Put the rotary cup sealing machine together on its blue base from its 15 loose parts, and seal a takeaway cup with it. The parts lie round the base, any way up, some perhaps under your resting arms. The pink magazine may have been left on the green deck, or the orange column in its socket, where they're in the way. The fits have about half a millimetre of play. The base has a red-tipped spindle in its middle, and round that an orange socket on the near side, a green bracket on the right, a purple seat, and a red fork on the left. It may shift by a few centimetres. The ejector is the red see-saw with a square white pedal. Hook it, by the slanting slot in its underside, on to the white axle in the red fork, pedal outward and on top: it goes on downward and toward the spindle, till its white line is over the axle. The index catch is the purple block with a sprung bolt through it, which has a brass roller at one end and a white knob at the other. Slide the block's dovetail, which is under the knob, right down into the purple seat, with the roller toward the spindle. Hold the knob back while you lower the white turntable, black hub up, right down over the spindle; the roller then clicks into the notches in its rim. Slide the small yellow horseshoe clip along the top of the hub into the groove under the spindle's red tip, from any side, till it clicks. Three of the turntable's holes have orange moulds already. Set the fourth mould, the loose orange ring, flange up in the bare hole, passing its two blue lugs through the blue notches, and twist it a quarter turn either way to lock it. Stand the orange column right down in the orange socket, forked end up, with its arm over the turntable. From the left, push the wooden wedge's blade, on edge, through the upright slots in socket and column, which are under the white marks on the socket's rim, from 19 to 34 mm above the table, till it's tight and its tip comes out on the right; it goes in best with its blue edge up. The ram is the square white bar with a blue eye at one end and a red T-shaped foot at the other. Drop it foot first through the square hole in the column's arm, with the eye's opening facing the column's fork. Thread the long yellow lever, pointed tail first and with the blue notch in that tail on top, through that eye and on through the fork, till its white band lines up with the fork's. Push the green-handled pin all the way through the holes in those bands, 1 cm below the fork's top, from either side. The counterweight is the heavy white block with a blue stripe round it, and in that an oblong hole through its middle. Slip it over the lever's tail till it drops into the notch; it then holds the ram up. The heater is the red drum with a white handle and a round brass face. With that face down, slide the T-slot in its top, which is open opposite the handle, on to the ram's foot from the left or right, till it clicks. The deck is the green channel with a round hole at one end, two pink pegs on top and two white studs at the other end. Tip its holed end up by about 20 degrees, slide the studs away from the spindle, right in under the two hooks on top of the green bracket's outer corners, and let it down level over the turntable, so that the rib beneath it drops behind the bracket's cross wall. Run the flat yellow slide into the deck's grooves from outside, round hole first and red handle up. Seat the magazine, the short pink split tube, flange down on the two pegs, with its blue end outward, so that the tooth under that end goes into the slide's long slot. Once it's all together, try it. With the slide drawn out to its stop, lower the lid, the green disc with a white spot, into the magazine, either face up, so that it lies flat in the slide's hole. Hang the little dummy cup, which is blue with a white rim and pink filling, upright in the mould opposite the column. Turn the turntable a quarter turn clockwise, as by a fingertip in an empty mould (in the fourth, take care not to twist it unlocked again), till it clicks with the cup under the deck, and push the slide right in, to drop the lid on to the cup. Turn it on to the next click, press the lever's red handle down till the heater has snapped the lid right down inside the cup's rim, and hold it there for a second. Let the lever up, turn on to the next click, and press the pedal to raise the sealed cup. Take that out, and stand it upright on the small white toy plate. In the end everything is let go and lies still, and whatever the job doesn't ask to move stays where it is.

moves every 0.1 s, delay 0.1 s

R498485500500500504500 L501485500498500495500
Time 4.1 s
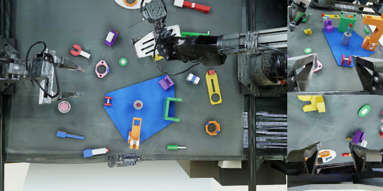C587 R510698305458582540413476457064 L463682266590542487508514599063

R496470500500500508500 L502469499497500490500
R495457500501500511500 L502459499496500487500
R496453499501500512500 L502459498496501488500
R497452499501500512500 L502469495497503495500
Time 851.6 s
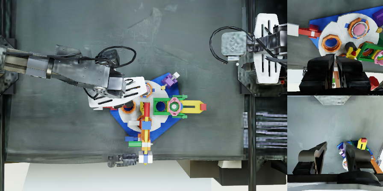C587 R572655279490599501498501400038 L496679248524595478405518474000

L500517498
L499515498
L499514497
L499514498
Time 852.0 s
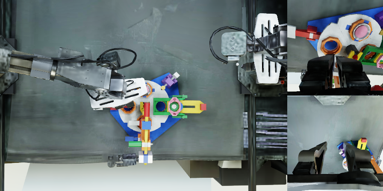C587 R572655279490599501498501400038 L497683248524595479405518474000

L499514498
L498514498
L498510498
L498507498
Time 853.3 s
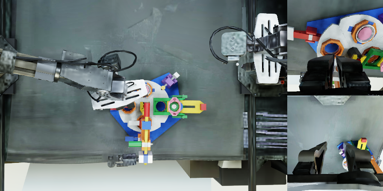C587 R572655279490599501498501400038 L497686247524595479405518473000

hold
hold
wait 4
L500510499
L501519500
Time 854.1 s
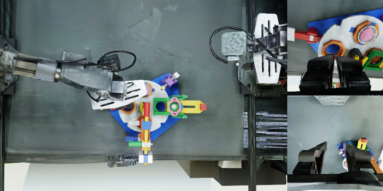C587 R572655279490599501498501400038 L496687247523595479405517474000

L500524501
L500522502
L502515507
L502510513
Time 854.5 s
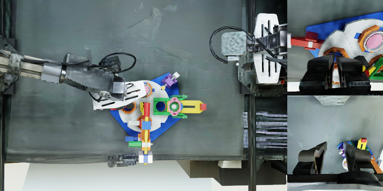C587 R572655279490599501498501400038 L496694247523595479405517474000

L505505519
L508503525
L512501525
L517501529
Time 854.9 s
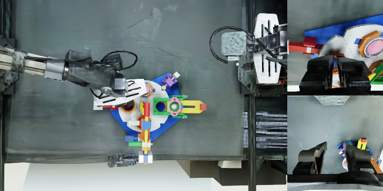C587 R572655279490599501498501400038 L497696249522595477404517476000

L521500531501497500500
L524500532501496499500
L523498522
L521496513
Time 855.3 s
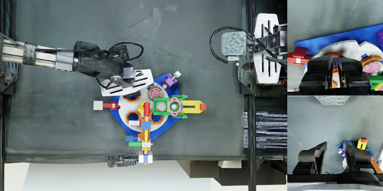C587 R572655279490599501498501400038 L503697257522595478405516475000

L518495510
L513495509
L513495508
L513495507
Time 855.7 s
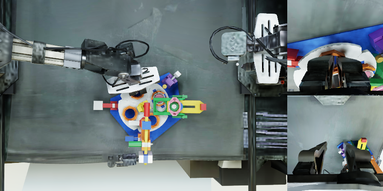C587 R572655279490599501498501400038 L506697258521595478405516475000

L514495507
L514494506
L514494505
L511494505
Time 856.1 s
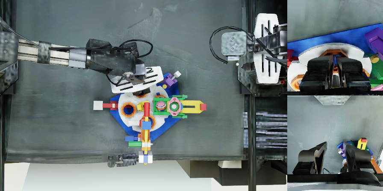C587 R572655279490599501498501400038 L509697258521595478404516475000

L508494505
L507495506
L506495505
L506494505
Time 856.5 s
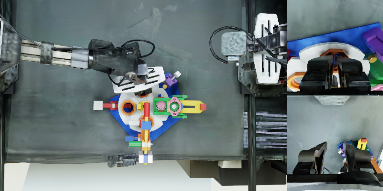C587 R572655279490599501498501400038 L510697258521595478404516475000

L505494505
L506494505
L505495505
L504496505
L504496505
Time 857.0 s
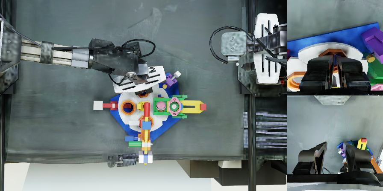C587 R572655279490599501498501400038 L510697258522595478404516475000

L504496505
L504496505
L504496504
L503496505
L503497504
L502497501
L502497501
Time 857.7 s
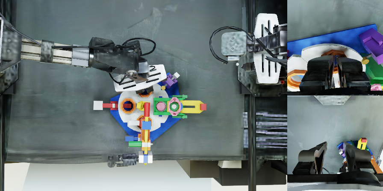C587 R572655279490599501498501400038 L511697259523595479405517475000

L501498501
L501498501
L501498501
L501498501
L501498501
L501498501
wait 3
R493508490500497499490 L498490500
R485516480500495498490 L496481501
R481522473500492497494 L495473501
R483525470500492497489 L497472501
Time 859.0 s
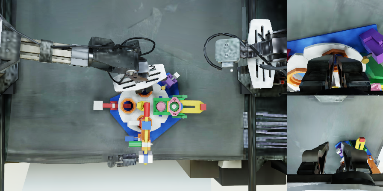C587 R568657275490600501501501400028 L510695259521595479405516474000

R486525469500493497490 L499476501
R487524469500493498494 L500480500
R490525468500493498491 L500485500
R493526467500493497491 L501488500
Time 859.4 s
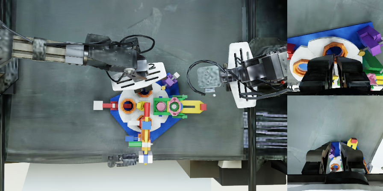C587 R563666264494600500510500400017 L509689260522595479405516474000

R495526468500493497495 L501490500
R498526467501493498490 L501490500
R501525467501494498491 L501489500
R503525467500493498500 L501489500
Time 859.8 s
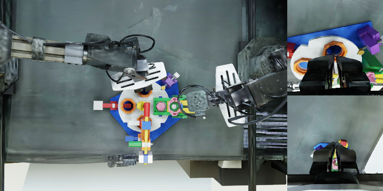C587 R561675253497600500518501402000 L509689260522595479405516474000

R503516480500496499500 L498482498
R502507491 L496475495
R502501498 L486472487
R502500500 L477473478
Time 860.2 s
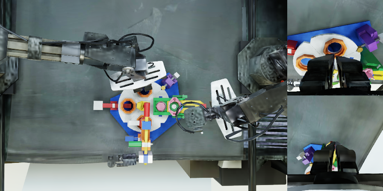C587 R561680246498600501523501403000 L508685260522595479405516473000

R502500500 L479482479
R502500500 L477494477
R502500500 L476502479
R502499500 L476503480
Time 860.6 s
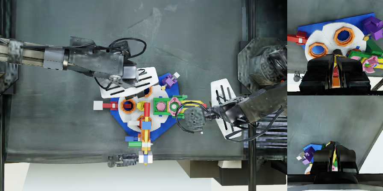C587 R561680246498600501523501403000 L502680253523595479405517472000

R502500500 L480502483
L487507487
L492511491
L494512492
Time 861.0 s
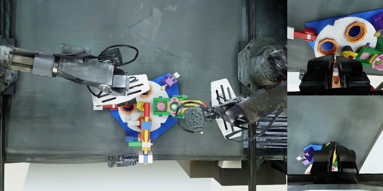C587 R561680247498600501522501403000 L498681250524595479405518473000

R502499500 L495511493
R501498500 L494512493
L494514492
L494515493
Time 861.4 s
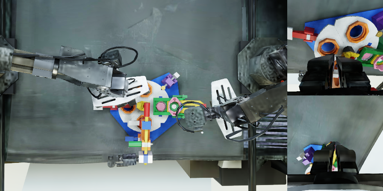C587 R561680247498600501522501403000 L498683249525594479406519473000

L494515492
L494513493
L494510494
L493509494500501503500
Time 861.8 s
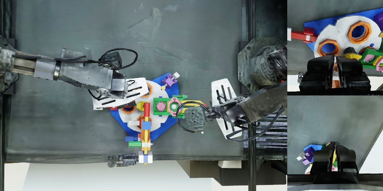C587 R561680247498600500522501403000 L498685248525594479406519473000

L493509495500501503500
L493509495500501503500
L495508495
L494507495
L494508495
L495507495
L494507495
L495506495
L495507495
L495507495
L495507495
L495506495
L495507495
L495506496
L496505497
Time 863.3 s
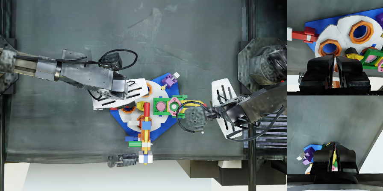C587 R561680247498600501522501403000 L498686248525595479405518473000

L495505497
L496505497
L496505497
L495505497
L496505497
L496505497
L495505497
L495505497
L496505497
R500511499 L496505497
R500522499 L496505497
R497524499 L496505497
R495521500 L495505497
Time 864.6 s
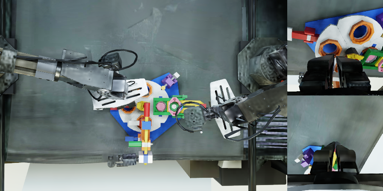C587 R561684246498600500523501403000 L497686248524595479405518473000

R490512501 L496504497
R486506502 L497503498
R482502503 L498502499
R478499501 L498502499
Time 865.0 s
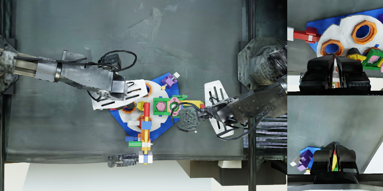C587 R559689246499600501523501403000 L497686247523595479405518474000

R484498500 L498502499
R485498500 L498502499
R485497500 L499502499
R484497500
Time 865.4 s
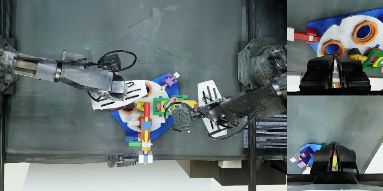C587 R555689247499600501523501403000 L496687247523595479405517474000

R488497501
R488497501
R488497501
R487497501
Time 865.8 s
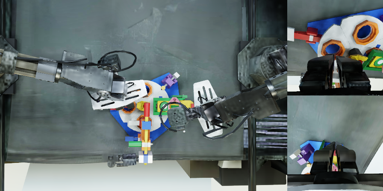C587 R552689247499600501523501403000 L496687247523595479405517474000

R487497500
R490496500
R492497500
R494497500
